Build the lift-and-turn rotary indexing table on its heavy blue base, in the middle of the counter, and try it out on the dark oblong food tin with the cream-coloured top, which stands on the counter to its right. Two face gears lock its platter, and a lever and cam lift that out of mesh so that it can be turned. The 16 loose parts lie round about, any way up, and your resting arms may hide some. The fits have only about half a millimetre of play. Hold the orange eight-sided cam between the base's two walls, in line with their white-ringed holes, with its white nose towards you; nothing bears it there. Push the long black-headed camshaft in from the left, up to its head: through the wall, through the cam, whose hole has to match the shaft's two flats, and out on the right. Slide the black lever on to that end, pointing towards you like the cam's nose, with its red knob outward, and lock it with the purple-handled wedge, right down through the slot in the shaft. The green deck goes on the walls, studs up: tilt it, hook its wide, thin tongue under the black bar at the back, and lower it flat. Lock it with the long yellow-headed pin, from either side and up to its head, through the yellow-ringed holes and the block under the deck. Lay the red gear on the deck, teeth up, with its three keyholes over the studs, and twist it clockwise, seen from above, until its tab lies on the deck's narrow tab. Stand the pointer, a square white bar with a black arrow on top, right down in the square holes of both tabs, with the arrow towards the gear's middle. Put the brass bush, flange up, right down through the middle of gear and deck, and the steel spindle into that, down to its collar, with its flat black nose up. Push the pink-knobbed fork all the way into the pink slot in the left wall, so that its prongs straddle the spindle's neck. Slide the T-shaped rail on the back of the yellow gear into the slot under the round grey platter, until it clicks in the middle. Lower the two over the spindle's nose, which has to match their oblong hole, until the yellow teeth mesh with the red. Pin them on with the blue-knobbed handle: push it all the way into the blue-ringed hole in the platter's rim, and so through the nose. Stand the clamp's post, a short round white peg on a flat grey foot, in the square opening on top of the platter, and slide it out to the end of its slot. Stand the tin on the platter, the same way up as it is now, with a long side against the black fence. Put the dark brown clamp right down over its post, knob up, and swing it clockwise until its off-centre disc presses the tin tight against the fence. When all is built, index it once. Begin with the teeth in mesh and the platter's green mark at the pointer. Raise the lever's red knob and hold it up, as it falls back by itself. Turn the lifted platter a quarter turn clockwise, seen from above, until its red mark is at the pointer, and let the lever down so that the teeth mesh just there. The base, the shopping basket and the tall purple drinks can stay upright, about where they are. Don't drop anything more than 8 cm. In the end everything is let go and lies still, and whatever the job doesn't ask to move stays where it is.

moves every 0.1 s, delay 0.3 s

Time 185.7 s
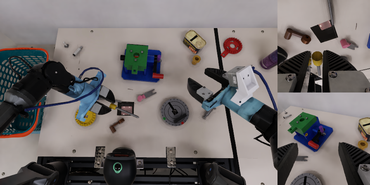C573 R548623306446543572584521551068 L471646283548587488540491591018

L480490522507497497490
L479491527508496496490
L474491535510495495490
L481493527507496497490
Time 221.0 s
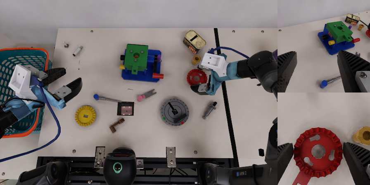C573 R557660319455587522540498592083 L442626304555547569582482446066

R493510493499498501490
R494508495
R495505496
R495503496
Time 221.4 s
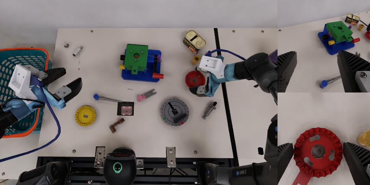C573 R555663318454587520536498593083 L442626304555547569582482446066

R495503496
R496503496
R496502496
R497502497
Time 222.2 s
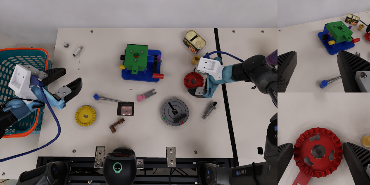C573 R554665317454586520536498593083 L442626304555547569582482446066

hold
R499502499
R498505500499499501490
R498507500
R498508500
R499507501
R500507502
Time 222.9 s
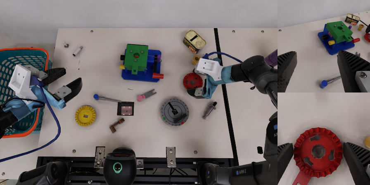C573 R554666317453586518536500593083 L442626304555547569582482446066

R501505502
R502502502
R502501502
R502501502
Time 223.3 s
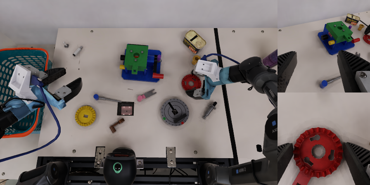C573 R553668316452586517535501594083 L442626304555547569582482446066

R502501502
R502501502
R501501501
R501501501
R501500501500500500514
R501500500500500500509
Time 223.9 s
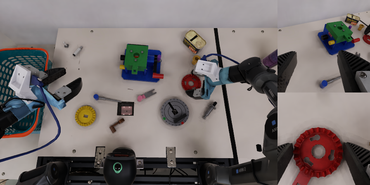C573 R553668316452586518535500594083 L442626304555547569582482446066

R501500500500500500507
hold
hold
hold
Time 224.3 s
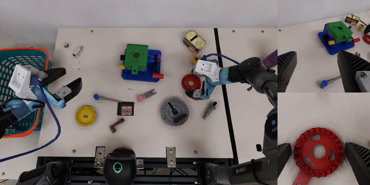C573 R553669317452586518535500594091 L442626304555547569582482446066

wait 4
R507487498
R514474497500500499500
R519465494
R520462492
R512476493
R504491495499501501500
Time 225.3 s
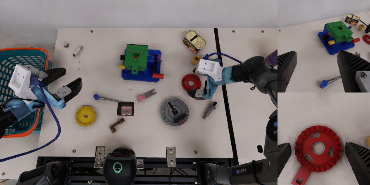C573 R555665316452586518534500594091 L442626304555547569582482446066

R498500497
R498501498499501501500
R498501498
hold
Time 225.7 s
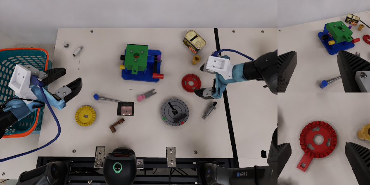C573 R559659315453586518534499594091 L442626304555547569582482446066

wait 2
R494507501499501501500
R491513502
R489516503499501501500
R490515504
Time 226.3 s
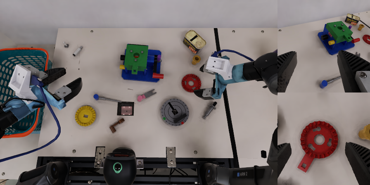C573 R558659315452586518535500594091 L442626304555547569582482446066

R492513504
R494511503
R495510503
R496509502
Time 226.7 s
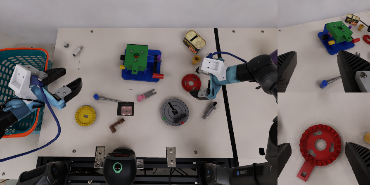C573 R555663315451586517536502593091 L442626304555547569582482446066

R496509502
R495509502
R496507502
R498504501
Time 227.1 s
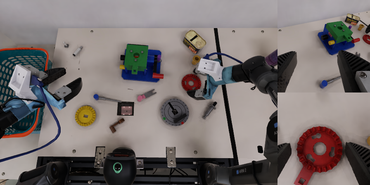C573 R554666316451586517536502593091 L442626304555547569582482446066

hold
hold
hold
R500501500500499500460
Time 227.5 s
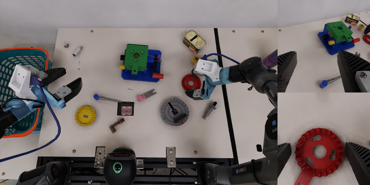C573 R553668316451586518536502593091 L442626304555547569582482446066

R500501500500499500460
R500501500500500500460
R500501500500500500460
R500501500499500500460
hold
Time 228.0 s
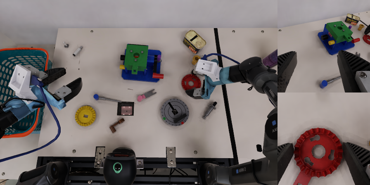C573 R553668317451586518536501593083 L442626304555547569582482446066

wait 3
R499482501
R497463502500501500490
R490448504500502500490
R484439505501503500490
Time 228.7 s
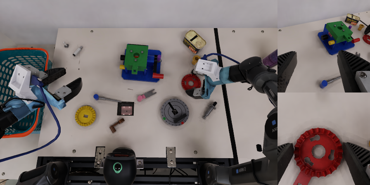C573 R553668317451586517536501593083 L442626304555547569582482446066

R476438507501505501490
R471440508500506501490
R464443511500507501490
R459445513501508500490
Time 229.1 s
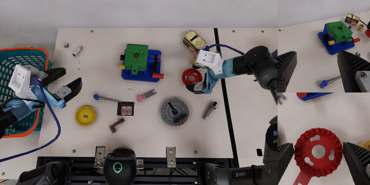C573 R550655319452586518538502592083 L442626304555547569582482446066

R459457513501508500490
R460467513501508500490
R464475512501508500490
R464483514501508500490
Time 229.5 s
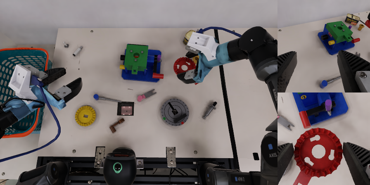C573 R539641323453586520544503590083 L442626304555547569582482446066

R463490515501509500490
R462493518503509500490
R461495520504510500490
R461496521504510500490
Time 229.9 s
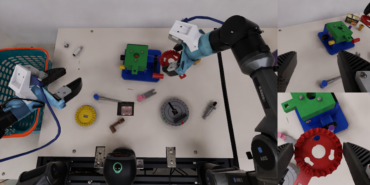C573 R524633327455586522551504586083 L442626304555547569582482446066

R462496521504510500490
R475494516504507501490
R478493515504506501490
R480492515504506501490
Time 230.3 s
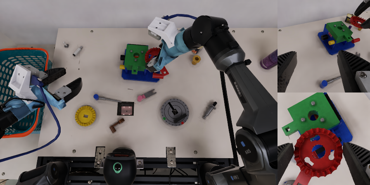C573 R511636331458587525558504582083 L442626304555547569582482446066

R480492516505506501490
R481492514505505501490
R484491512505504501490
R490489510504504501490
